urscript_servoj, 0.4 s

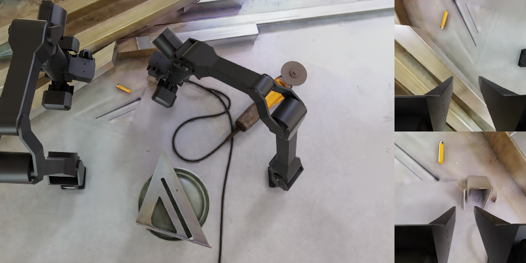R joints 49 115 88 -44 -7 -18, 286 45 65, 13 32 -94, 92 -38 -1, 28. L joints -3 80 74 -82 0 90, 230 301 164, 2 0 -100, -100 5 -2, 40. Camera -115 53 966, 26 -11 -96, -2 -99 11
servoj([0.8488, 2.0100, 1.5351, -0.7635, -0.1170, -0.3097]) # right
rq_move(172) # right
servoj([-0.0502, 1.3983, 1.2831, -1.4311, -0.0033, 1.5711]) # left
rq_move(137) # left

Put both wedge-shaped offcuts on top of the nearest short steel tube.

servoj([0.8413, 2.0674, 1.5676, -0.7512, -0.1243, -0.3309]) # right
rq_move(173) # right
servoj([-0.0501, 1.3972, 1.2837, -1.4315, -0.0033, 1.5711]) # left
rq_move(136) # left
